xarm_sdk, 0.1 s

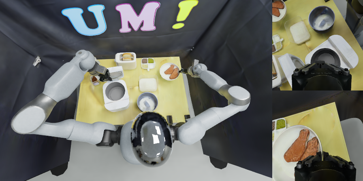R 581 -406 145, 41 18 -89, -15 -95 -27, 6. L 386 223 424, 4 -29 -96, -90 41 -16, 0. Camera 12 42 1250, 33 0 -94, -3 -100 -1
right.set_servo_cartesian([581.1, -406.3, 145.5, -163.4, -21.5, -15.1])
right.set_gripper_position(46)
left.set_servo_cartesian([386.5, 222.9, 424.1, -170.5, -14.4, -117.0])
left.set_gripper_position(0)

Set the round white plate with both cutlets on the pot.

right.set_servo_cartesian([566.1, -401.1, 177.7, -162.8, -21.8, -12.8])
right.set_gripper_position(0)
left.set_servo_cartesian([386.6, 222.8, 424.2, -170.5, -14.3, -117.0])
